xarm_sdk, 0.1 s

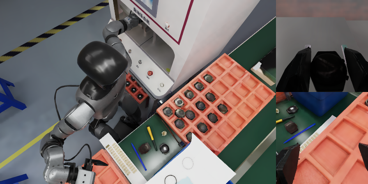R 170 -271 172, 74 35 -57, 42 -91 -2, 80. L -89 597 149, 33 92 -23, 94 -33 1, 45. Camera 261 -167 890, -21 34 -92, 85 53 0
right.set_servo_cartesian([170.3, -271.4, 171.8, -177.9, -55.0, 22.8])
right.set_gripper_position(850)
left.set_servo_cartesian([-89.3, 596.9, 148.7, 177.6, -76.6, 72.9])
left.set_gripper_position(476)

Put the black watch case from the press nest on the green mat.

left.set_servo_cartesian([-99.3, 560.6, 152.7, 179.2, -77.5, 71.9])
left.set_gripper_position(400)
